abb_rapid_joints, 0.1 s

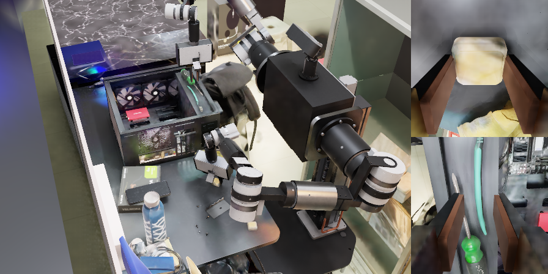R joints 56 58 -32 -108 135 82 -26, 301 -371 300, 0 0 -100, 100 -9 1, 20. L joints -11 104 19 -86 -115 58 -135, 327 -41 20, -20 -19 -96, 70 -72 0, 31. Camera 821 1153 1392, -26 -70 -66, -94 35 0
T_ROB_R: MoveAbsJ [56.3,58.3,-32.0,-107.6,134.6,82.0,-26.2], vmax, fine, tool0;
T_ROB_R: g_MoveTo 19.8;
T_ROB_L: MoveAbsJ [-11.5,104.1,18.8,-86.4,-115.4,57.8,-134.7], vmax, fine, tool0;
T_ROB_L: g_MoveTo 31.5;

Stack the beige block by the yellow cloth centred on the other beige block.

T_ROB_R: g_MoveTo 17.8;
T_ROB_L: MoveAbsJ [-14.0,102.4,16.5,-88.4,-116.8,59.5,-135.3], vmax, fine, tool0;
T_ROB_L: g_MoveTo 0.0;
